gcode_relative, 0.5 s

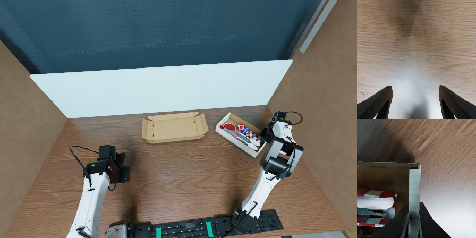R 402 -567 62, 15 -26 -95, -77 -63 5, 8. L 228 272 147, 24 0 -97, 2 -100 1, 52. Camera -45 9 872, 65 -4 -76, -8 -100 -2

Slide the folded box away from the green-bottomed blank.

T1 G91 G1 X-0.5 Y1.3 Z-9.4 A0.8 B-1.1 C0.3 S0.0
T2 G91 G1 X0.0 Y0.0 Z0.0 A0.0 B0.0 C0.0 S51.6
